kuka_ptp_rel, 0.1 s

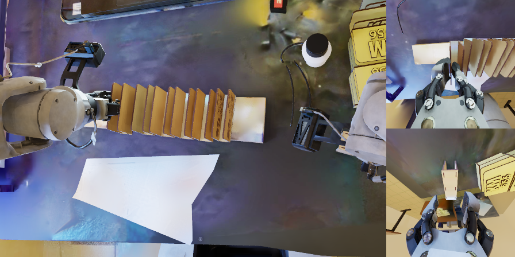R joints 31 -18 -41 -122 -13 -21 75, 298 -326 108, -4 -7 -100, 95 -32 -1, 59. L joints 141 64 -122 -111 -64 31 -14, 402 174 104, 23 -3 -97, -14 -99 0, 3. Camera 235 -201 859, 14 25 -96, -1 -97 -26

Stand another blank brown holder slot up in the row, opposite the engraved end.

R: PTP_REL {A1 1.50, A2 -0.42, A3 -1.71, A4 -0.06, A5 0.26, A6 0.24, A7 -0.64}
R: GRIP(60.0)
L: PTP_REL {A1 -0.14, A2 -0.09, A3 0.04, A4 -0.08, A5 0.03, A6 0.01, A7 -0.02}
L: GRIP(0.0)
